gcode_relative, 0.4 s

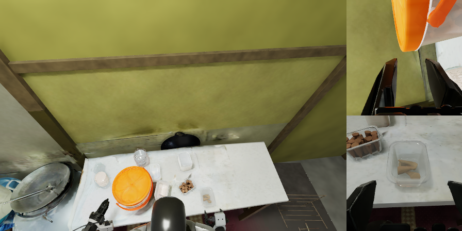R 126 -231 94, 87 8 -48, 8 -100 -1, 81. L 148 320 211, 93 -33 -17, -14 12 -98, 30. Camera -81 0 1132, 66 -1 -75, -1 -100 1

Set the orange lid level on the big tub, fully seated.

T1 G91 G1 X0.0 Y0.0 Z0.0 A0.0 B0.0 C0.0 S81.8
T2 G91 G1 X-10.2 Y4.7 Z0.1 A-0.1 B-0.2 C1.8 S35.0
